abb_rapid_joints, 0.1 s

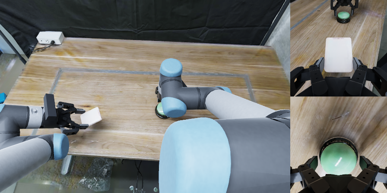R joints -176 -67 113 -136 -90 64, 528 -82 32, 0 -1 -100, -87 -50 0, 85. L joints -173 -82 142 -168 -137 65, 409 253 127, 31 -70 -64, -91 -41 0, 59. Camera 104 -12 794, 54 3 -84, 5 -100 0
T_ROB_R: MoveAbsJ [-176.3,-67.1,113.2,-136.2,-90.2,63.9], vmax, fine, tool0;
T_ROB_R: g_MoveTo 84.9;
T_ROB_L: MoveAbsJ [-173.0,-82.2,141.6,-168.4,-137.1,64.7], vmax, fine, tool0;
T_ROB_L: g_MoveTo 58.7;

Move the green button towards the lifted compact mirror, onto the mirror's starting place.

T_ROB_R: MoveAbsJ [-176.4,-66.8,113.2,-136.5,-90.2,63.8], vmax, fine, tool0;
T_ROB_R: g_MoveTo 51.0;
T_ROB_L: g_MoveTo 47.0;
